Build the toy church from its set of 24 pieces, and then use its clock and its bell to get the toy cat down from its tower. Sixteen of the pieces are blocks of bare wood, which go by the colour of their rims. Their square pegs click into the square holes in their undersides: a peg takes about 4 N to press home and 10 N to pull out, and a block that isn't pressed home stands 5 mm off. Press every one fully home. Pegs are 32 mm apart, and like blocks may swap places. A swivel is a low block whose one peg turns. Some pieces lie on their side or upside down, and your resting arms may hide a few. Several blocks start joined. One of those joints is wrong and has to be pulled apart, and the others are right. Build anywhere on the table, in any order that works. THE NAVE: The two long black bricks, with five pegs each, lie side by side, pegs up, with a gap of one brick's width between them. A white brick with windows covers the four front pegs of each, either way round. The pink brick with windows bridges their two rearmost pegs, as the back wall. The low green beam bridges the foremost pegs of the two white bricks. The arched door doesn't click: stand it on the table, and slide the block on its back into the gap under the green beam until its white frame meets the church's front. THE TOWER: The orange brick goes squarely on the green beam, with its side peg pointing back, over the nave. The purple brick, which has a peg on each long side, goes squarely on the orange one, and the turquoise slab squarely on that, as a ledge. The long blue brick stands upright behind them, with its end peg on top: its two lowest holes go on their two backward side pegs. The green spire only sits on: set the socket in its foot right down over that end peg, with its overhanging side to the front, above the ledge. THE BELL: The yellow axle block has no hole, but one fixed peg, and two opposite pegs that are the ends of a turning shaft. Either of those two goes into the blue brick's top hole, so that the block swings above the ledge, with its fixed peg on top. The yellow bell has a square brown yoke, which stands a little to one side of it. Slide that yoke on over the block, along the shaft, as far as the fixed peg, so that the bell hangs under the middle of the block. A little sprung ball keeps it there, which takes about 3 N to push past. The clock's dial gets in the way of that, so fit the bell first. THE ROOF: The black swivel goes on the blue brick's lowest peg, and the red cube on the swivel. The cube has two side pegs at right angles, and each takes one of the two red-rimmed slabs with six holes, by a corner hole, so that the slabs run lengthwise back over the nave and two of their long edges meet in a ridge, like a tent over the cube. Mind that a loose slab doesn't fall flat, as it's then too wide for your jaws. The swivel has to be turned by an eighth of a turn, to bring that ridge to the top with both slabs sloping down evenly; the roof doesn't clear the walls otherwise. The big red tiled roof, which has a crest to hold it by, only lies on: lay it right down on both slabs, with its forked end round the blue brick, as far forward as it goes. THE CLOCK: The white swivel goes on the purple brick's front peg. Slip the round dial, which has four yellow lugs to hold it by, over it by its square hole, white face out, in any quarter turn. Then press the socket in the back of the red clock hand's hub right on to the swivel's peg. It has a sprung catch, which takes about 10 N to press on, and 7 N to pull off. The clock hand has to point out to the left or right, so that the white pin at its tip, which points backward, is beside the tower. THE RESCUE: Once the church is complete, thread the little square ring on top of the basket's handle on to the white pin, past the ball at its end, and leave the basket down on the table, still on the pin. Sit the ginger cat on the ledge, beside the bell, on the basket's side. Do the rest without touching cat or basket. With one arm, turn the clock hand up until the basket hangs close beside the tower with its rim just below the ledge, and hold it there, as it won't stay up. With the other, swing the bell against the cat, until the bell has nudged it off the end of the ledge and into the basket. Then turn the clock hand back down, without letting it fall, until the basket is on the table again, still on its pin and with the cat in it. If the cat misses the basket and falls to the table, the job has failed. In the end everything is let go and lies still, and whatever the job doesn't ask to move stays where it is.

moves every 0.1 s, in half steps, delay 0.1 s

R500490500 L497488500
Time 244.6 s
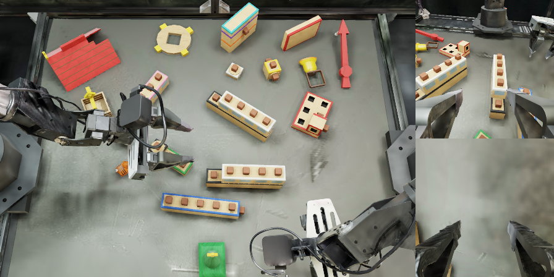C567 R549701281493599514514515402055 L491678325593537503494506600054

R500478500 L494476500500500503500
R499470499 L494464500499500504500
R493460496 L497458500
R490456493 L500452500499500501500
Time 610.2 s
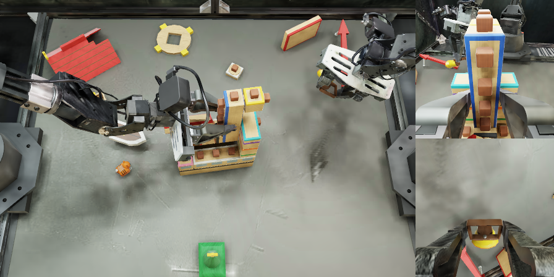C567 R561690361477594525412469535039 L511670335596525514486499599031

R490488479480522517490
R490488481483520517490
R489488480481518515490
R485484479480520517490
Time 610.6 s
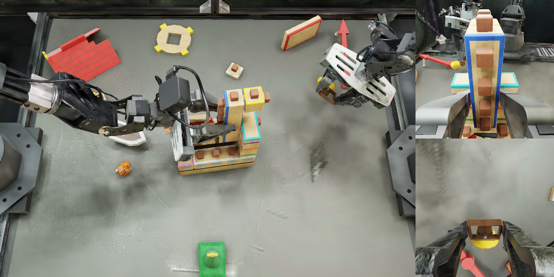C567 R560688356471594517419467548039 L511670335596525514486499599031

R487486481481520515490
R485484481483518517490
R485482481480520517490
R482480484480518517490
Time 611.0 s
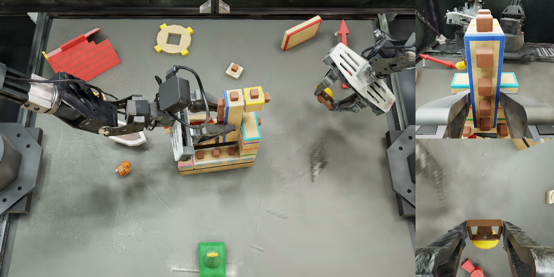C567 R557686352464593510428466560039 L511670335596525514486499599031

R485480484480518517490
R482478484480518517490
R482476484481518518490
R480476486481518518490
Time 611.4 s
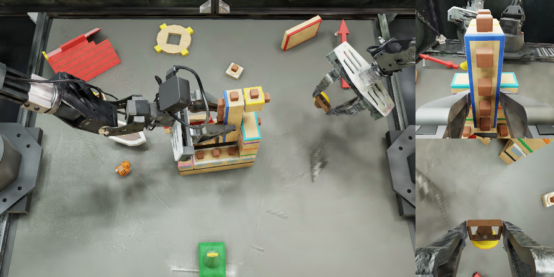C567 R555682348456590502438468571039 L511670335596525514486499599031

R480474486481518518490
R482474487480518517490
R486482494487512513490
R487482496487512513490
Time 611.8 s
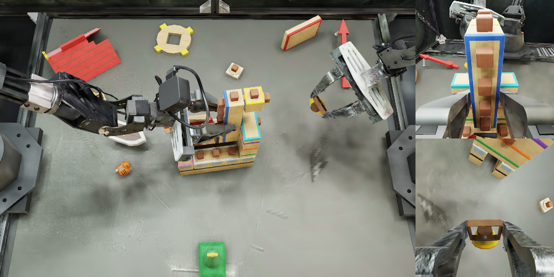C567 R552679345448585497448471580039 L511670335596525514486499599031

R483478494484514515490
R482472493483514517490
R486478494487512513490
R486476497487512513490
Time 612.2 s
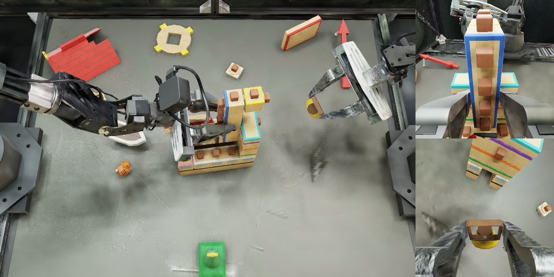C567 R550675343441580493456474586039 L511670335596525514486499599031

R484472496484512515490
R482468496481514518490
R486474497486512514490
R486474497486512514490
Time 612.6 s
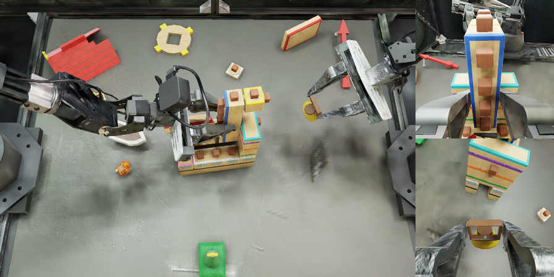C567 R547671341434575490463479591039 L511670335596525514486499599031

R484470498486512514490
R484468498483514517490
R484472501484512515490
R486472503484512515490
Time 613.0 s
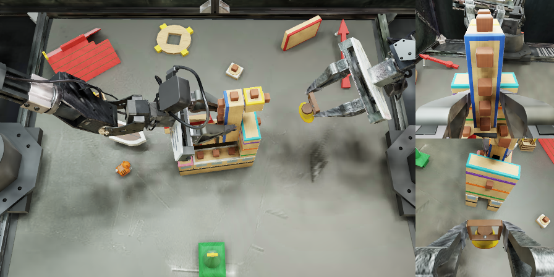C567 R545666340428568488470485594039 L511670335596525514486499599031

R486468503484512515490
R486466503484512515490
R489468503486512514490
R486468503487512515490
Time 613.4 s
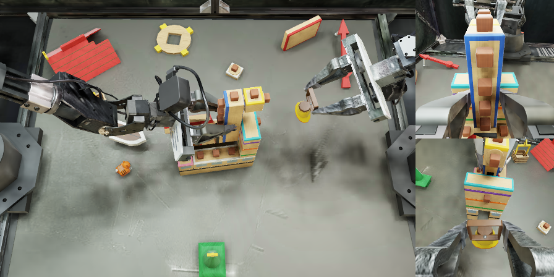C567 R543661339421560487476491597039 L511670335596525514486499599031

R484468504486512517490
R482466504484512515490
R486476505489508511490
R480484505496506507490
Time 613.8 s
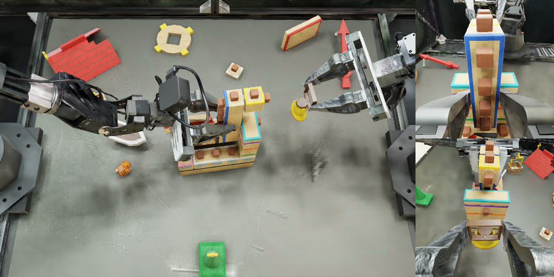C567 R541656338416553487483497598039 L511670335596525514486499599031

R475490503496504504490
R469490500
R467486501
R469484505
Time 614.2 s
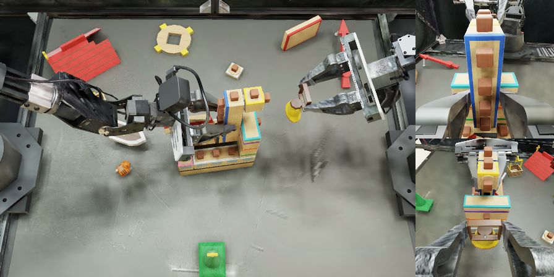C567 R538656338415552487484499599039 L511670335596525514486499599031

R476486507499502504490
R477486505
R476486504
R473486504
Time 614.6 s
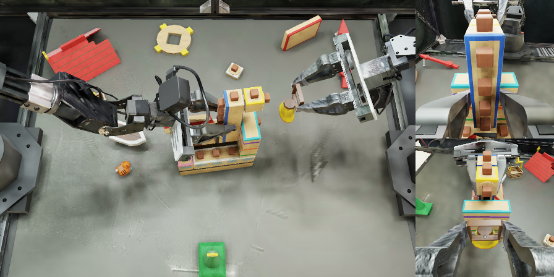C567 R535656337415551487484500599039 L511670335596525514486499599031

R476488504
R477486505
R479488507
R480486505
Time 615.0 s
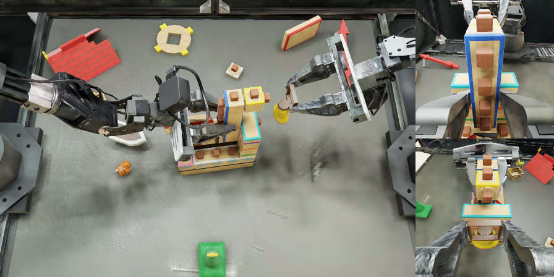C567 R533656337415551487484500599039 L511670335596525514486499599031

R482486504
R480484505
R480486505
R480484505
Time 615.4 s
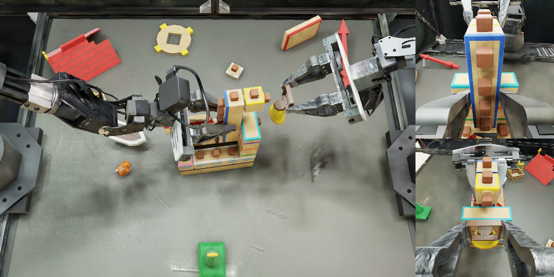C567 R531656337415551487484500599039 L511670335596525514486499599031

R483486505
R483486505
R482486504
R482486504
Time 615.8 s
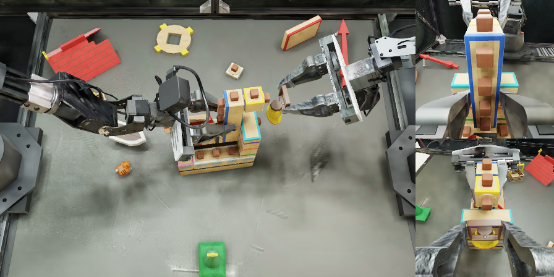C567 R529656337415552487484500599039 L511670335596525514486499599031

R479486504
R483486505
R486486505
R489486506
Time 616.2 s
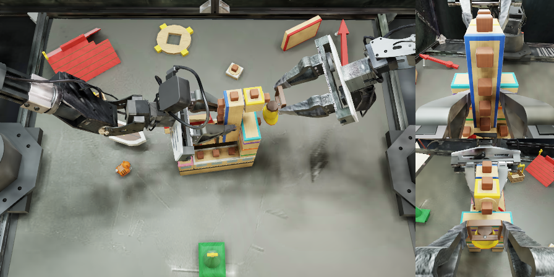C567 R528656336415552486484500599039 L511670335596525514486499599031

R490486507
R490486507
R491486506
R493490504
R496492501
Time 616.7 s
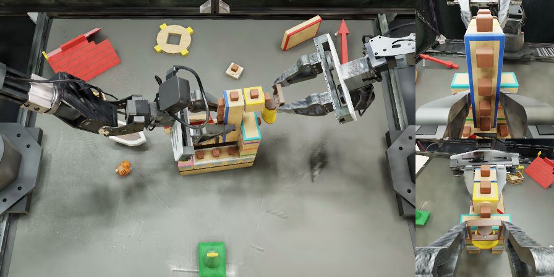C567 R527655337415551487485500599039 L511670335596525514486499599031

R499496501
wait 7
R496500499
R493498499
R492496497
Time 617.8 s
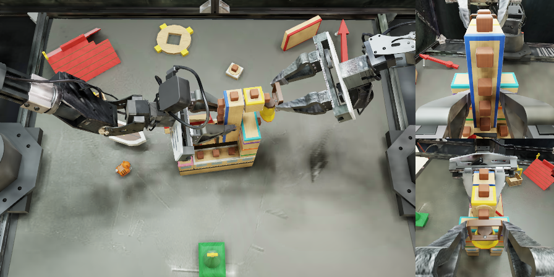C567 R526654337414550487485499599039 L511670335596525514486499599031

R490496498
R490496496
R492498497
R493500499
